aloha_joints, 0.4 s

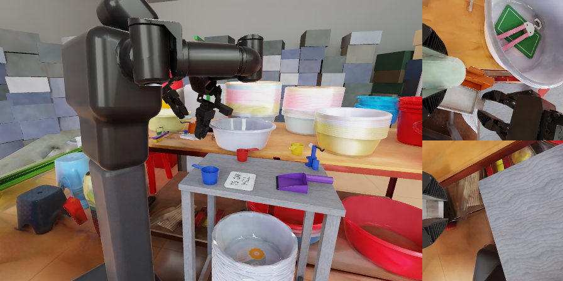R joints -95 -23 93 -110 126 -66 -35, 382 24 98, -5 26 -97, -98 -18 0, 24. L joints -92 75 -78 -136 90 63 -1, 389 156 182, 34 -46 -82, -87 -49 -8, 45. Camera -275 -706 360, 68 68 -28, 71 -71 0
[-1.601, 1.311, -1.366, -2.366, 1.564, 1.095, -0.016, 0.48, -1.654, -0.398, 1.625, -1.919, 2.198, -1.159, -0.612, 0.25]

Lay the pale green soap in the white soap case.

[-1.604, 1.270, -1.372, -2.404, 1.487, 1.102, -0.092, 0.00, -1.654, -0.398, 1.625, -1.919, 2.198, -1.159, -0.612, 0.00]
